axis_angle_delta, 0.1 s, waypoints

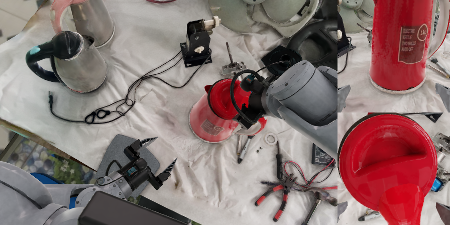R 393 -115 282, 24 20 -95, 92 -37 15, 82. L 228 55 157, 83 -42 -35, -45 -89 0, 82. Camera 97 -5 942, 30 11 -95, 34 -94 0

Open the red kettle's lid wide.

right position: 0.6 1.1 0.3; rotation: -0.63 0.53 0.57 5.2; gripper: 8.3
left position: -0.1 0.1 0.1; rotation: 0.11 -0.13 0.99 0.2; gripper: 8.3
